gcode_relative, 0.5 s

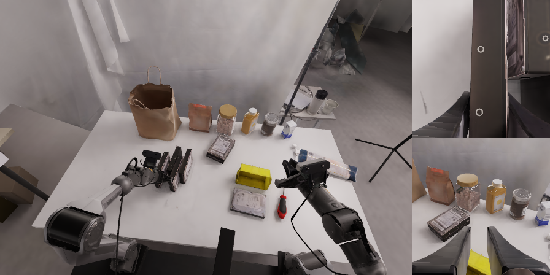R 250 -230 325, 91 27 -31, 29 -96 0, 16. L 295 254 88, 48 -7 -88, -16 -99 -1, 25. Camera -117 25 871, 64 3 -77, 8 -100 2

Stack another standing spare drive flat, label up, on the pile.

T2 G91 G1 X0.1 Y0.2 Z-0.8 A0.1 B0.2 C0.0 S0.0
